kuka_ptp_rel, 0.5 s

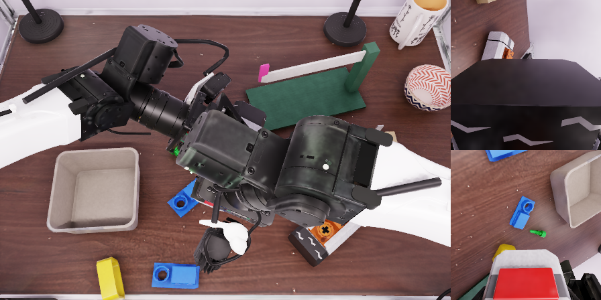R joints 70 107 108 -67 7 -94, 172 5 228, 26 32 -91, 26 88 39, 60. L joints -43 106 83 -22 56 -52, 244 -12 225, -27 -88 -39, -9 -38 92, 94. Camera 3 0 723, 43 0 -90, 0 -100 0

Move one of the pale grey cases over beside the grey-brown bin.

R: PTP_REL {A1 0.00, A2 0.00, A3 0.00, A4 -0.15, A5 0.00, A6 0.00}
R: GRIP(18.6)
L: PTP_REL {A1 -0.02, A2 0.02, A3 0.11, A4 -0.02, A5 -0.05, A6 -0.07}
